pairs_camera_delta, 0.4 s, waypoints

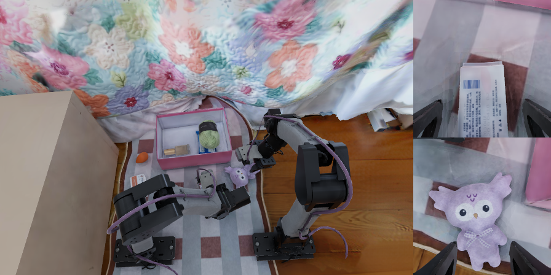R 163 101 872, -41 58 71, -29 -82 50, 47. L 4 209 877, -17 -4 98, 95 -27 16, 73. Camera 890, -2 -51 -86

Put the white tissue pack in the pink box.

R: rotation rx=+0.0 ry=-0.1 rz=+0.0 grip=+1 | L: position x=+0 y=+2 z=+13 rotation rx=-0.2 ry=+0.5 rz=-0.3 grip=-1
